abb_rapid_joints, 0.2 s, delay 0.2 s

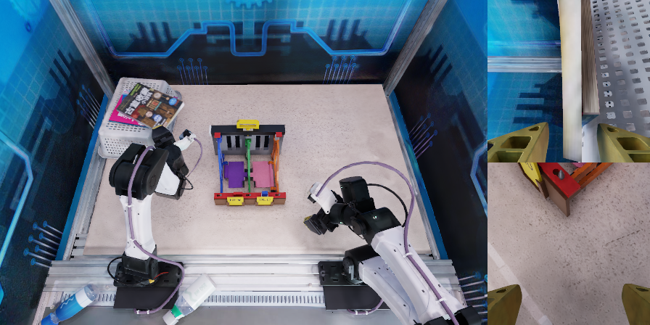R joints 16 39 25 -43 -20 -28, 167 -197 102, 39 47 -80, 77 -64 0, 69. L joints -13 121 37 85 -42 90, 451 312 122, 87 49 0, 0 0 -100, 33. Camera -151 12 970, 49 1 -87, 0 -100 -1
T_ROB_R: MoveAbsJ [16.1,39.2,24.6,-42.9,-19.7,-28.2], vmax, fine, tool0;
T_ROB_R: g_MoveTo 69.3;
T_ROB_L: MoveAbsJ [-12.6,121.4,37.0,84.9,-42.3,89.5], vmax, fine, tool0;
T_ROB_L: g_MoveTo 32.9;

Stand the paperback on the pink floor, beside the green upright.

T_ROB_R: MoveAbsJ [16.5,37.3,26.0,-42.1,-22.9,-28.9], vmax, fine, tool0;
T_ROB_R: g_MoveTo 70.2;
T_ROB_L: MoveAbsJ [-12.6,121.4,37.1,84.5,-42.2,89.5], vmax, fine, tool0;
T_ROB_L: g_MoveTo 27.9;
